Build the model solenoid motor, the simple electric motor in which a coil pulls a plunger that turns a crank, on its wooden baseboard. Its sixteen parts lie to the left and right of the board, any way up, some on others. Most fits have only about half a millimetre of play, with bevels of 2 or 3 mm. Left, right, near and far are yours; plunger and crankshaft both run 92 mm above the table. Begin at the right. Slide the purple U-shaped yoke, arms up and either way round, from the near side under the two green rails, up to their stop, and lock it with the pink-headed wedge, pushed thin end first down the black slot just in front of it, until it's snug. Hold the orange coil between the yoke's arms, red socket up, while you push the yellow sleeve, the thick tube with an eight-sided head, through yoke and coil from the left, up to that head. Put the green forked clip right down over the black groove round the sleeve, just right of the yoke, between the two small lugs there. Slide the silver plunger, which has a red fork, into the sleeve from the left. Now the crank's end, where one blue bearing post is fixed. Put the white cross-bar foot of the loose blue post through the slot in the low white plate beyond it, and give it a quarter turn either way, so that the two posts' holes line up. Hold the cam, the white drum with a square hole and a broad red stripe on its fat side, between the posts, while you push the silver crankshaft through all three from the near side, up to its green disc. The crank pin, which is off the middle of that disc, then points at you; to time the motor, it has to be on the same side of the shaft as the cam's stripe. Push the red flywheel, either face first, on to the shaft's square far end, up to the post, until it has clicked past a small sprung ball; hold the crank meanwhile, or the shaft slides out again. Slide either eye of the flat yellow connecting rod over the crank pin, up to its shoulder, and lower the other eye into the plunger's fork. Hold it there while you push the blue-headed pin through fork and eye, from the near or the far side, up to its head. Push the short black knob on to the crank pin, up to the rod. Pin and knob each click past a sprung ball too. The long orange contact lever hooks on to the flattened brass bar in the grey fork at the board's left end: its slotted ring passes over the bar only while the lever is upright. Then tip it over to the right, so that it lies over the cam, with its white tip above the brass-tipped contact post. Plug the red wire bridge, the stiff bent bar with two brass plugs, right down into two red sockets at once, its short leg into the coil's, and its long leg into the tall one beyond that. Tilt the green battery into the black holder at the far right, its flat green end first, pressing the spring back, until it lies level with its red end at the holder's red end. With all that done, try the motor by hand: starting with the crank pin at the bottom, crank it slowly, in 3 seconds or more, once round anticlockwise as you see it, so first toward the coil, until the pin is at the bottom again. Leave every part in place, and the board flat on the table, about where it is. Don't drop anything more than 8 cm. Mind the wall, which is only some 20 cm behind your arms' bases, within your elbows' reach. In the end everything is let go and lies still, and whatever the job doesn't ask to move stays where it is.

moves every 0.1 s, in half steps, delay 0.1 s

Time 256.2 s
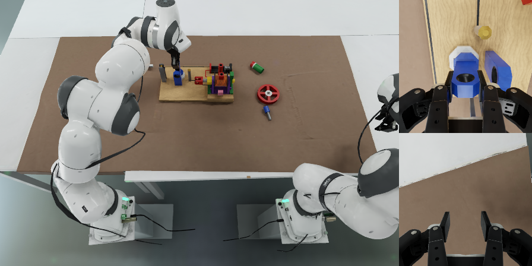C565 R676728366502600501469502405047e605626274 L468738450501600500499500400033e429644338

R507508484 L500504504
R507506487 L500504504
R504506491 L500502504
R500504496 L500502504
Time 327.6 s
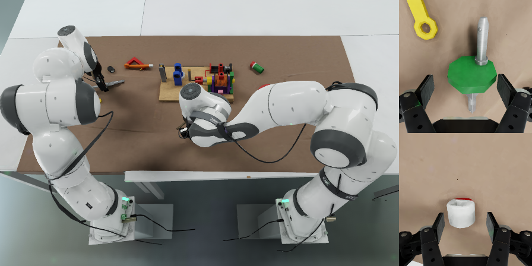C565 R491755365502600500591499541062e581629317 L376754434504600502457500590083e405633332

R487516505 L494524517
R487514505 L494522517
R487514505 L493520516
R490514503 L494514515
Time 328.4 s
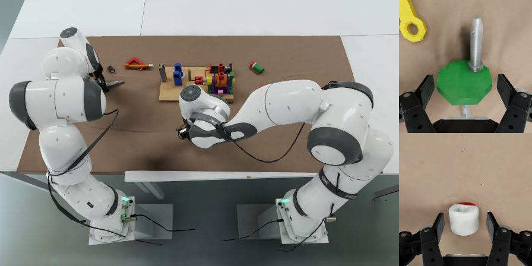C565 R490758365500600500591500541062e580630318 L375758436503600502456500590083e407635336

R498494501 L503494496
R499494503 L502496495
R499496503 L503496494
L503496494
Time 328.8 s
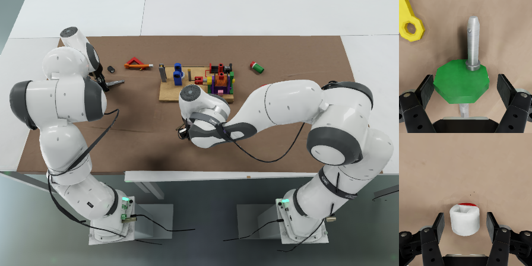C565 R489757366500600500591500541062e580630318 L375758436503600502456499590083e408635336

L502496495
L503496496
L503496496
R502498499499500498460 L501496497
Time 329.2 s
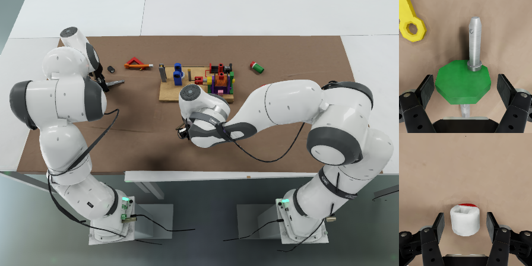C565 R489757366500600501591500541062e580630318 L375758436503600501456500590083e408635336

R502498499499500498460 L501496497
R502500499499500498460 L501496497
R502500499499500498460 L501496497
R502500499500500500460 L503496498
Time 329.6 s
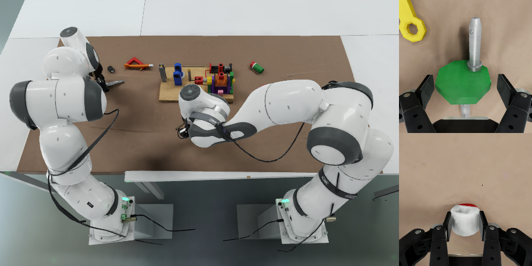C565 R489757366500600500591500541040e580630318 L375758436503600501456500590083e408635336

R502500499500500500460 L503496498
R500500500500500500460
hold
hold
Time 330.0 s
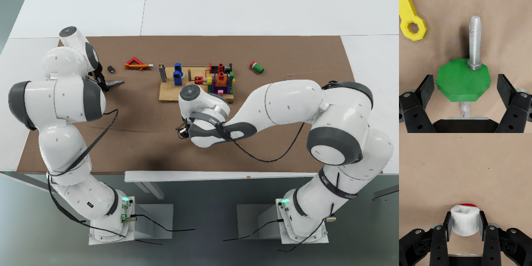C565 R490757366500600500591499541040e580630318 L375757436504600502456500590083e407635336

L501502497
L501502497
L501502497
L501502497
L501502497
L501502497
L501502497
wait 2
L500502500
L501502502502500499500
L502502503
L503502505
L504502507
L504504507501502497500
L505504509
L506504510
L506498510
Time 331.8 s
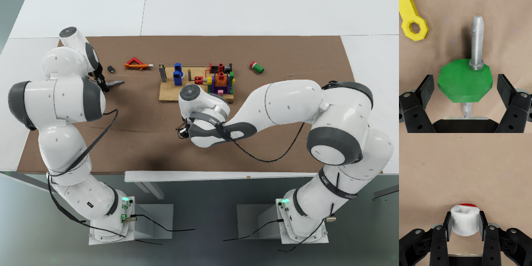C565 R490757366500600500591499541040e580630318 L375757436504600501456501590083e407635335

L506490510
L502468508
L498446505
L494422501500498500500
L489406497
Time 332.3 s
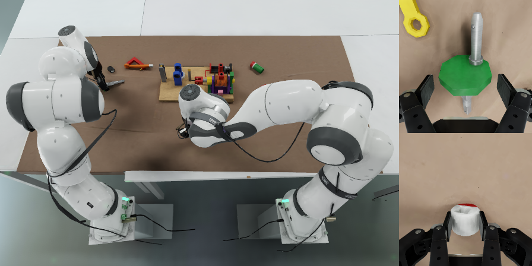C565 R490757366500600500591499541040e580630318 L376754436506600502457501590083e406634334

L489378497
L492358498
L494388501
L495426503
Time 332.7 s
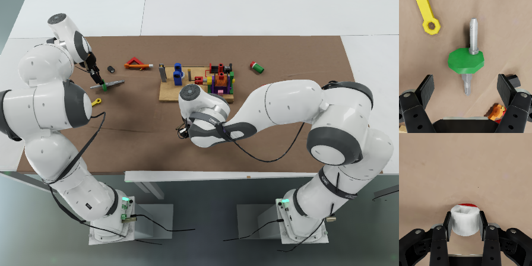C565 R490757366500600500591499541040e580630318 L375739435506600502457501590083e401630327

L494466501
L493488504498496508500
L493496504498496508500
L496496505499498507500
